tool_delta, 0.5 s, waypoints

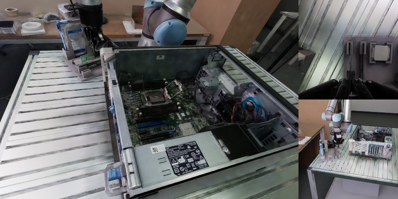R -166 321 535, 0 100 0, -67 0 74, 2. Camera 417, 9 72 69, 99 -13 0

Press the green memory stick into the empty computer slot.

R499493385500500501498
